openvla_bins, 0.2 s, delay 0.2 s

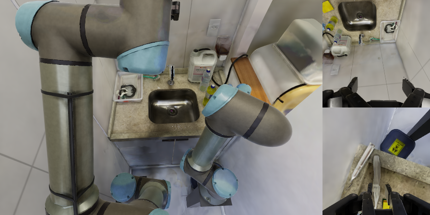R 461 80 1122, 13 55 83, -92 37 -10, 28. L -33 -259 497, -7 -20 98, -100 -3 -8, 88. Camera 1062, -2 -55 -84

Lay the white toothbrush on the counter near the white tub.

130 131 137 128 128 127 81 128 128 128 128 128 128 255
